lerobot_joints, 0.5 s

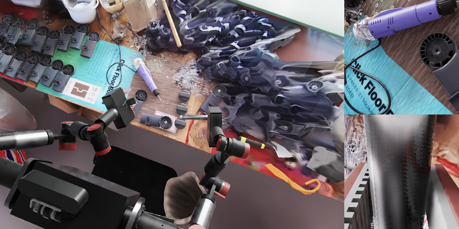R joints 142 -83 -83 -104 16 126 73, 470 -315 210, 49 15 -86, -80 -30 -52, 22. L joints -120 -117 164 -103 24 121 -8, 433 40 239, 69 -5 -72, -59 -60 -53, 59. Camera 155 -252 1304, 24 9 -97, 34 -94 0
{"right_j1.pos": 141.5, "right_j2.pos": -83.1, "right_j3.pos": -83.1, "right_j4.pos": -103.9, "right_j5.pos": 16.0, "right_j6.pos": 126.5, "right_j7.pos": 72.7, "right_grip.pos": 31, "left_j1.pos": -119.5, "left_j2.pos": -117.0, "left_j3.pos": 163.7, "left_j4.pos": -103.1, "left_j5.pos": 23.9, "left_j6.pos": 120.6, "left_j7.pos": -8.2, "left_grip.pos": 84}

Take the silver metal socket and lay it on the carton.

{"right_j1.pos": 146.0, "right_j2.pos": -97.2, "right_j3.pos": -95.1, "right_j4.pos": -108.2, "right_j5.pos": 2.0, "right_j6.pos": 120.4, "right_j7.pos": 88.9, "right_grip.pos": 0, "left_j1.pos": -126.4, "left_j2.pos": -115.9, "left_j3.pos": 163.8, "left_j4.pos": -107.4, "left_j5.pos": 22.6, "left_j6.pos": 118.1, "left_j7.pos": 10.8, "left_grip.pos": 70}
